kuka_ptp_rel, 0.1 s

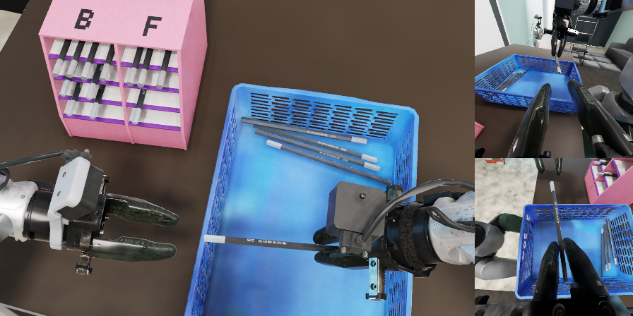R joints -67 -51 62 5 36 12 60, 288 -28 153, -5 67 -75, 96 23 14, 6. L joints -9 62 -9 7 -49 4 -74, 252 133 156, 21 -96 -20, -96 -24 16, 24. Camera 77 0 730, 43 14 -89, 30 -95 0

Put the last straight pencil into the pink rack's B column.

R: PTP_REL {A1 0.13, A2 0.00, A3 -0.01, A4 0.10, A5 -0.09, A6 -0.13, A7 0.01}
R: GRIP(0.0)
L: PTP_REL {A1 -0.07, A2 0.01, A3 -0.05, A4 0.02, A5 -0.01, A6 0.05, A7 -0.01}
L: GRIP(24.7)
